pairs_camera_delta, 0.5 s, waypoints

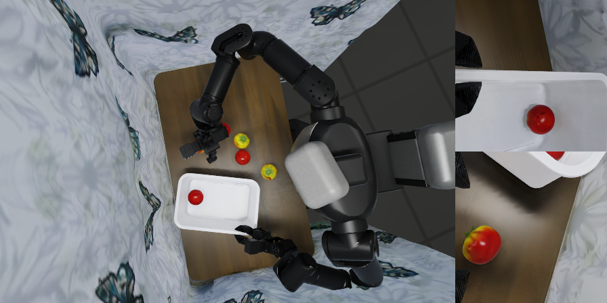R -111 -10 1282, -27 18 95, -48 -88 3, 89. L 39 343 1260, -67 -4 75, 11 -99 5, 15. Camera 1444, 0 -5 -100

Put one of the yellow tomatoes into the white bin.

R: position x=+1 y=-33 z=+67 rotation rx=+0.1 ry=+0.6 rz=+0.0 grip=+1 | L: rotation rx=+0.0 ry=+0.1 rz=+0.0 grip=-6
